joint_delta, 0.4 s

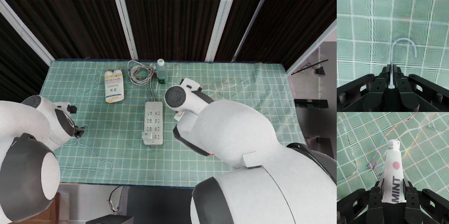R joints 28 27 -12 -122 -46 163 42, 608 -77 87, 40 -18 -90, -44 -90 -2, 32. L joints -17 21 35 -142 -30 157 -6, 424 438 44, -1 1 -100, 11 -99 -1, 5. Camera 200 -28 884, 41 5 -91, 8 -100 -2

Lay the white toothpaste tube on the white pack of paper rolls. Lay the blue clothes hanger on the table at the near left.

R539471521489478487497468 L533523459500460520537495
